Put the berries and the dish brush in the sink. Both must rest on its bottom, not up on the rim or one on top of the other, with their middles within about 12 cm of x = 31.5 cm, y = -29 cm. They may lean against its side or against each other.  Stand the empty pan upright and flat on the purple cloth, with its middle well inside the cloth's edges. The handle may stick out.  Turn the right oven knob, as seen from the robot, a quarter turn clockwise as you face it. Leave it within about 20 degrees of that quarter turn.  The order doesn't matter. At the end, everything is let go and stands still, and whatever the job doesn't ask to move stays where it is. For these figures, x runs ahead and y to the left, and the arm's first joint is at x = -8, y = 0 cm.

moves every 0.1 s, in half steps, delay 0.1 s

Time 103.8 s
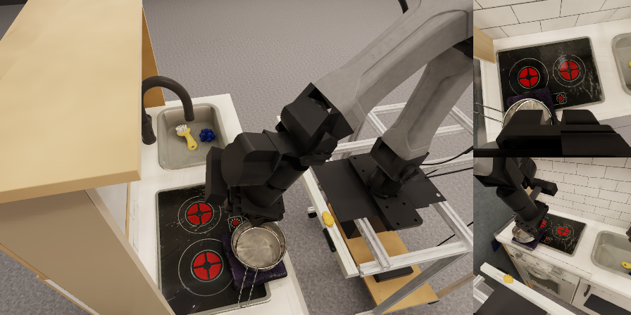C548 R510627323458591500496498600004

R491520498498502506496
R488514498498502506496
R487510497498500506496
R488510498
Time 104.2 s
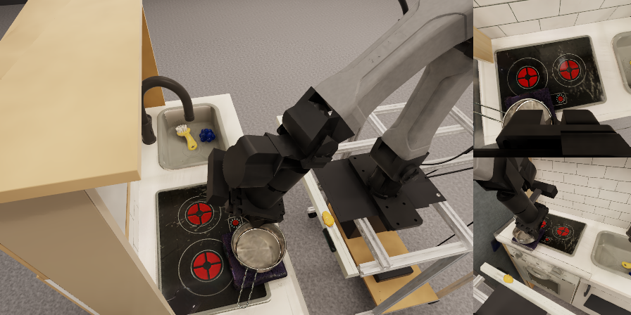C548 R510629323457590500497499600004

R491510498
R493510499
R494512501
R496510499500500503518
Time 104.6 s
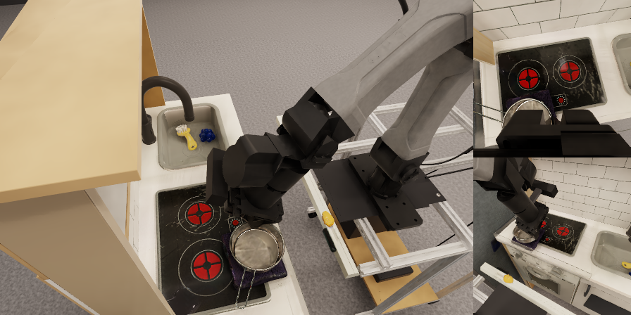C548 R510629323456590499497499600004

R497508500499500502518
R497502500499500502516
hold
R503502503
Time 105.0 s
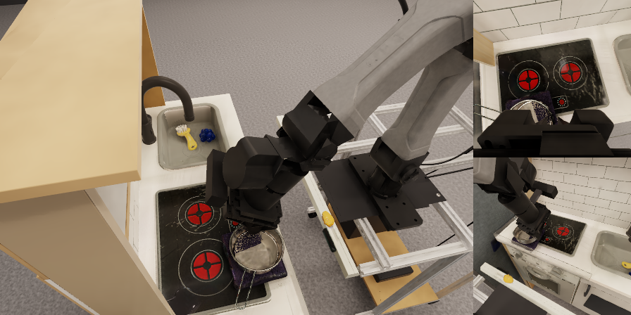C548 R509630322454589499497500600022

R505502504
R505502504
R503502503
hold
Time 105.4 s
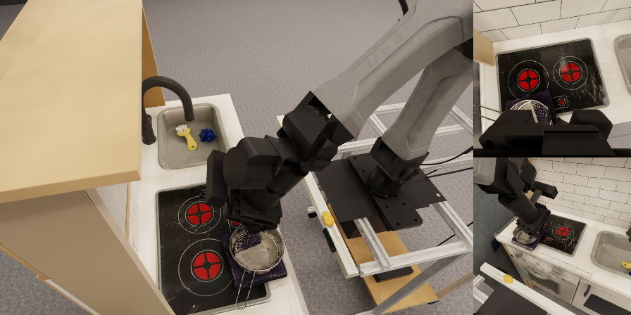C548 R509630322455589499497500600021

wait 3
R503484500
R503470500
R507442504
R511412506
R523406522493494515506
R540416539487490525506
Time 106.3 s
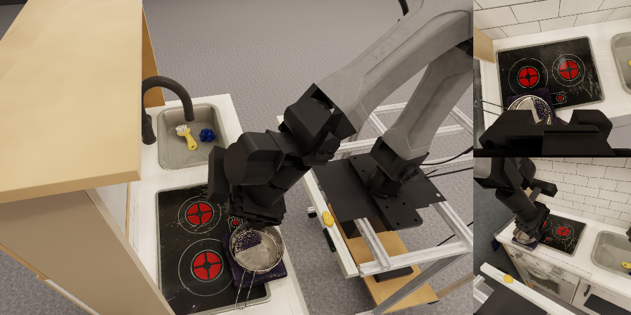C548 R511625323456590499497499600022

R556444549485490524500
R562488554486486520500
R553516552486482520500
R547528552485480524500
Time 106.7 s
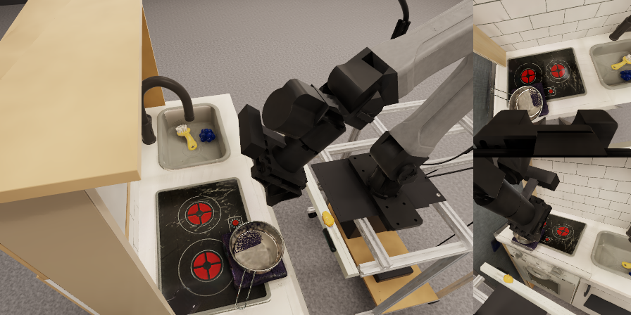C548 R519618332444582493496506600027

R526528550482476532509
R503524544481472539509
R489524538481470541506
R477530530484468544500
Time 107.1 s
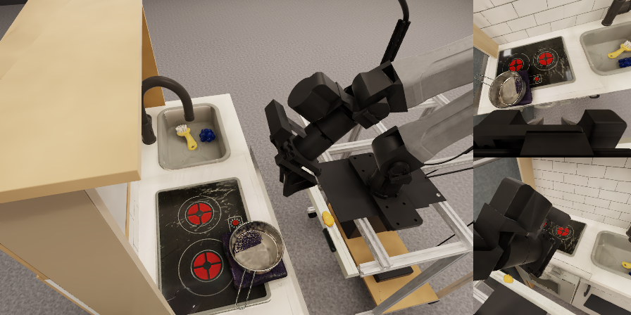C548 R527627345438577486495514599038

R465530526486466548500
R460516514490468544500
R456512505498472537500
R453508503505478535500
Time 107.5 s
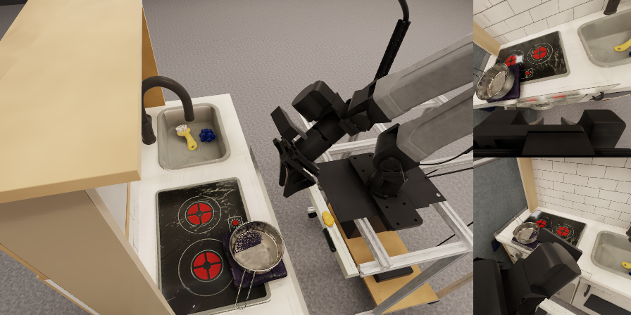C548 R528638350432569474488525596037

R454498506507484529500
R462506505506490524500
R464504506508492522500
R468510504506494518500
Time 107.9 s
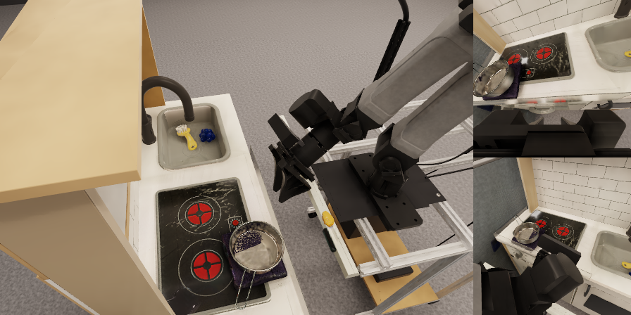C548 R526642349429564469480524595037

R473506504506496515500
R471500507506496518500
R471496504506496518500
R475500502504496514500
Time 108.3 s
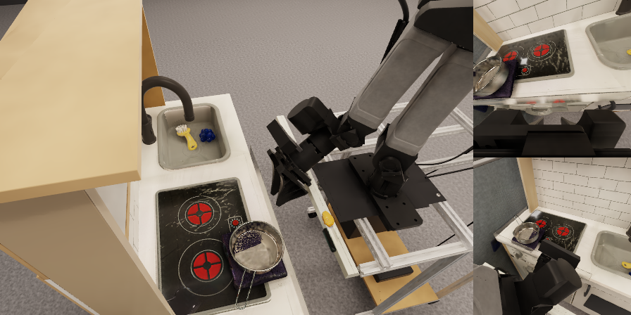C548 R525646350428563469479523595037

R476500501504496511500
R476500501504496511500
R477500499504496511500
R480496499502498510500
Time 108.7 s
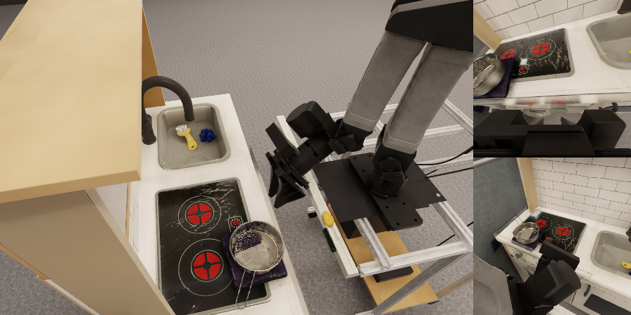C548 R524649350428562469478522595037

R482492500502498510500
R483488502502498510500
R486490501502498507500
R488492498
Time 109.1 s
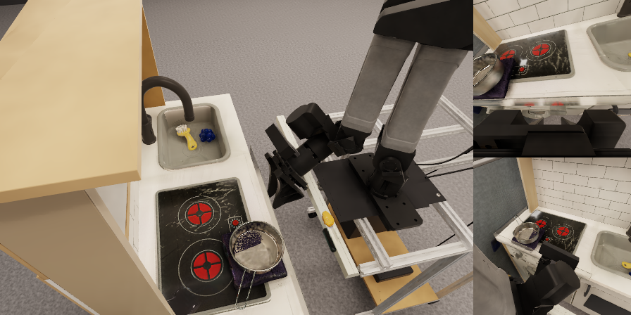C548 R523649350426560470477520595037

R490494499
R490494499
R492494501
R493496499
